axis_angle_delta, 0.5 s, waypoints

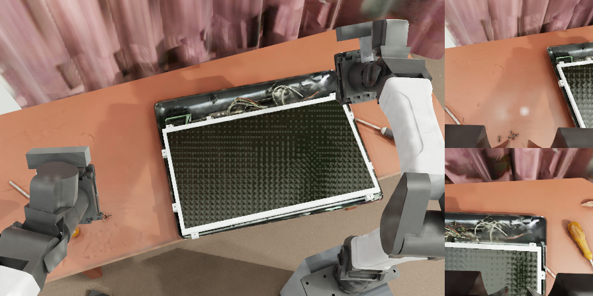R 328 -419 154, 59 -3 -80, -10 -99 -4, 24. L 289 137 162, 70 -25 -67, -31 -95 2, 22. Camera -71 4 973, 41 -15 -90, -35 -94 0

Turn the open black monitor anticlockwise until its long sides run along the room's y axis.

right position: -0.7 -6.4 -5.6; rotation: 0.50 0.86 -0.09 9.0; gripper: 0.4
left position: -3.7 -8.7 -6.9; rotation: 0.36 0.34 -0.87 9.1; gripper: 0.3
